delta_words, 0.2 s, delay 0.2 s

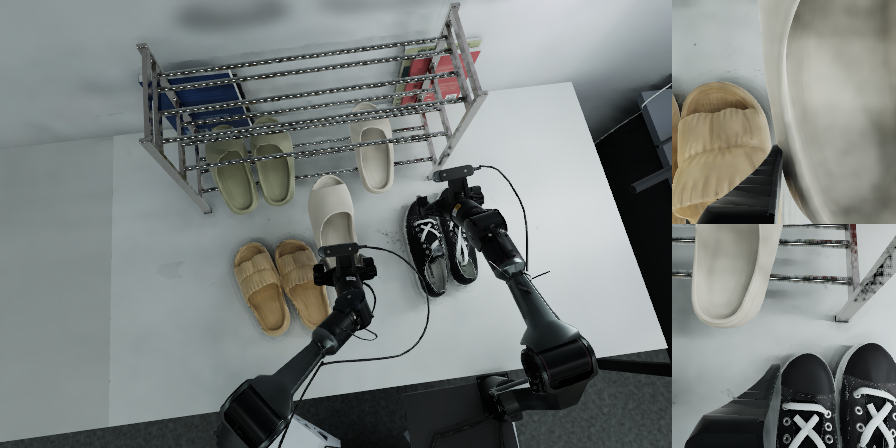R 248 937 335, -13 81 58, 98 1 21, 99. L 10 990 187, -10 81 58, 99 3 14, 88. Camera 1105, 0 96 27, 100 0 0

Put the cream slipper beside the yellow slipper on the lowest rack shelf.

R right 0 open 1 L up 1 away 10 tipaway 0 close 40
